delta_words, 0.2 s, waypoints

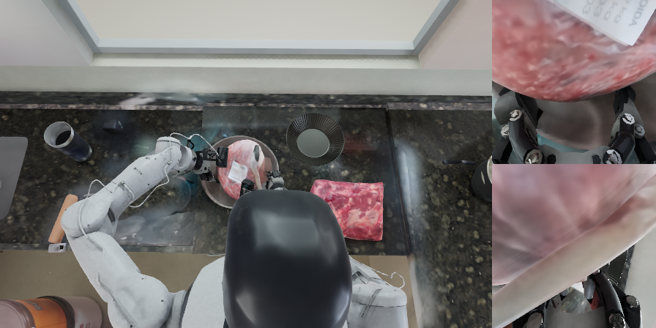R 80 1107 374, -17 63 75, 13 -75 65, 0. L -111 1126 401, 60 79 10, -5 16 -99, 94. Camera 1164, -1 94 35, 100 1 0

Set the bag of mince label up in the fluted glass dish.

R left 18 up 6 near 4 ccw 1 tipleft 1 L right 28 up 14 near 4 cw 1 tipright 3 close 1
